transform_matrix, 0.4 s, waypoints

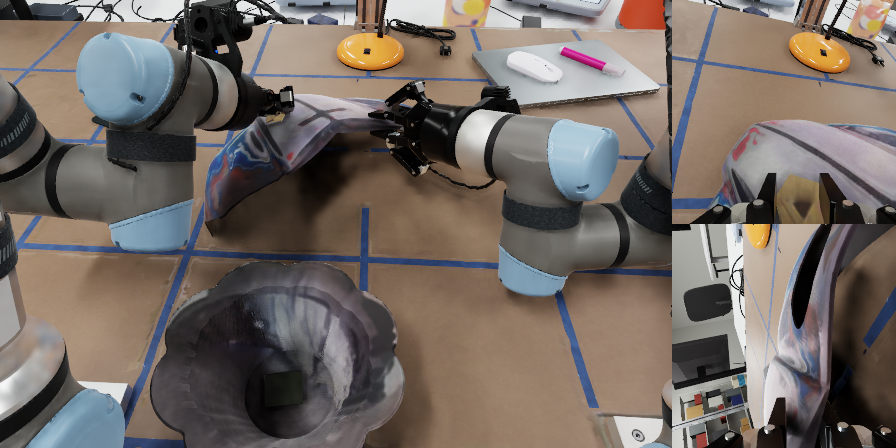R 507 -15 87, 67 66 -34, -33 -15 -93, 22. L 517 142 101, 78 -25 -58, -12 -96 26, 30. Camera -68 11 481, 68 5 -73, 6 -100 -1
right matrix: 0.662 -0.331 0.672 0.507 -0.740 -0.150 0.655 -0.015 -0.116 -0.932 -0.345 0.087; gripper: 0.022
left matrix: 0.617 -0.118 0.778 0.517 0.132 -0.959 -0.250 0.142 0.776 0.257 -0.576 0.101; gripper: 0.030

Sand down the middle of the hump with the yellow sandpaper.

right gripper: 0.000
left matrix: 0.625 -0.114 0.773 0.523 0.121 -0.963 -0.239 0.134 0.772 0.243 -0.588 0.102; gripper: 0.000
